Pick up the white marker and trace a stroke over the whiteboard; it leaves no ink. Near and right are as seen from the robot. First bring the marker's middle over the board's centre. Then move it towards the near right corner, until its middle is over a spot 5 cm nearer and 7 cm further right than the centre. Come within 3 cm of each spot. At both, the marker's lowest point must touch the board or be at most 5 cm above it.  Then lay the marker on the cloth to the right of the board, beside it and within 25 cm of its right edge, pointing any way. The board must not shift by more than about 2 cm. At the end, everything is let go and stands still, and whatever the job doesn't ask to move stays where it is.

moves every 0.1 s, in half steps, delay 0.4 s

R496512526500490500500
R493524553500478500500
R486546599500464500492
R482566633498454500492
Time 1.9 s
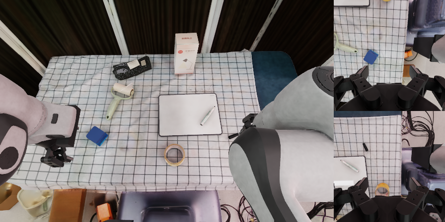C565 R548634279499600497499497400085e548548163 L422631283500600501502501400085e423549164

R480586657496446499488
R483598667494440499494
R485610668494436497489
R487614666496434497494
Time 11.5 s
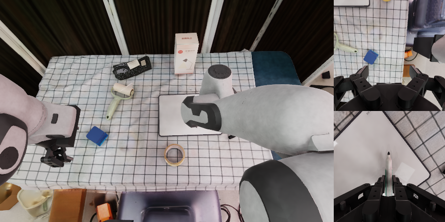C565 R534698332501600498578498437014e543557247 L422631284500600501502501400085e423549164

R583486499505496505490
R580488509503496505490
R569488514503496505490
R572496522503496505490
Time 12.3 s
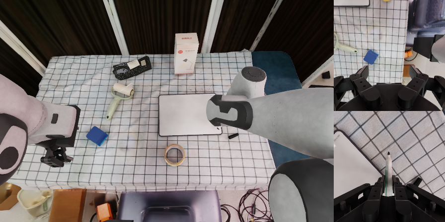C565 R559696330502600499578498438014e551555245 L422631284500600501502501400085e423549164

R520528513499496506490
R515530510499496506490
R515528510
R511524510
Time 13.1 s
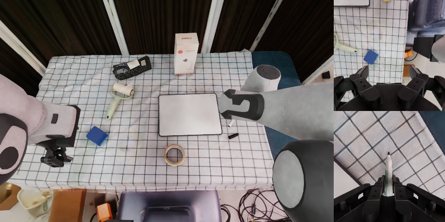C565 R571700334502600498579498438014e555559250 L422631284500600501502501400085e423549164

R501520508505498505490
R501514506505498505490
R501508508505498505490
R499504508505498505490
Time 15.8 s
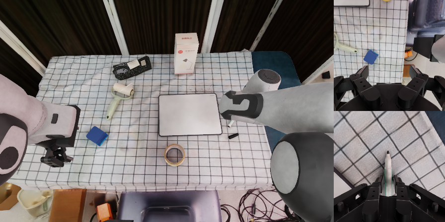C565 R572706335500600500579500439026e557562253 L422631284500600501502501400085e423549164

R499494506
R499494506
R499494506
R499496506
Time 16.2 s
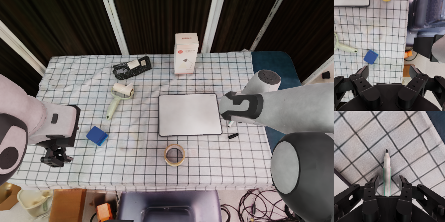C565 R572706334500600499579500439043e557562253 L422631284500600501502501400085e423549164

R499498504
hold
R500480498498500500508
R500460498498500500508
R500422498498500500519
R501390496498500500513
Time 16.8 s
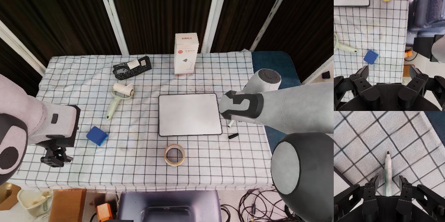C565 R572705335500600500579500439043e557562253 L422631284500600501502501400085e423549164

R501368494498500500523
R501358490498500498515
R502378488498500498521
R504404486498500498515
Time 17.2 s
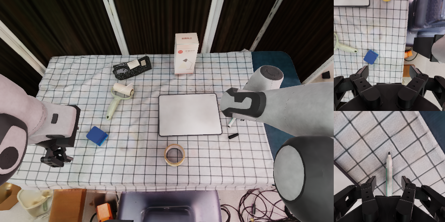C565 R572700336499600500579501439057e556559250 L422631284500600501502501400085e423549164

R506446485498500498507
R506480485
R508502485
R508510485
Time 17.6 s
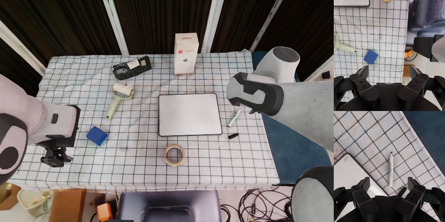C565 R572680337498600501579502439081e555552240 L422631284500600501502501400085e423549164

R508510487
R507506491
R505504495
hold
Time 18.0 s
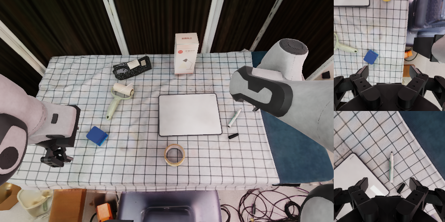C565 R571674336498600502579502439085e554550236 L422631284500600501502501400085e423549164

hold
hold
hold
hold
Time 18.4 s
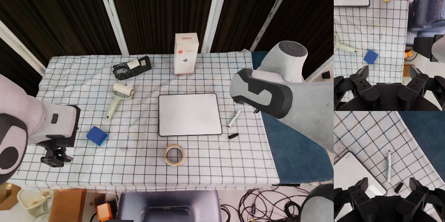C565 R572675335499600500580501440085e555550236 L422631284500600501502501400085e423549164

hold
hold
hold
hold
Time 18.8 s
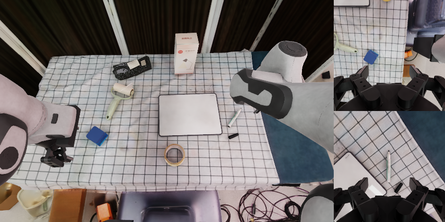C565 R573675335499600500579500439085e555550236 L422631284500600501502501400085e423549164

hold
hold
hold
hold
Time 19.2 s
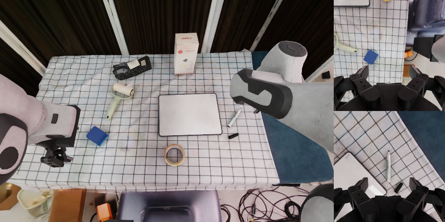C565 R572675335499600500579500439085e555550236 L422631284500600501502501400085e423549164

hold
hold
hold
hold
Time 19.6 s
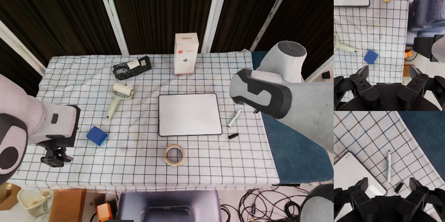C565 R572675335499600500579500439085e554550236 L422631284500600501502501400085e423549164

hold
hold
hold
hold
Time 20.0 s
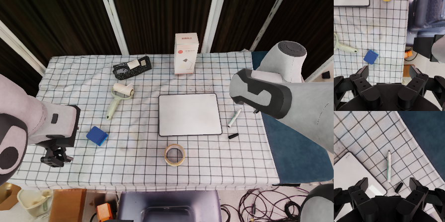C565 R572675335499600500579500439085e554550236 L422631284500600501502501400085e423549164

done
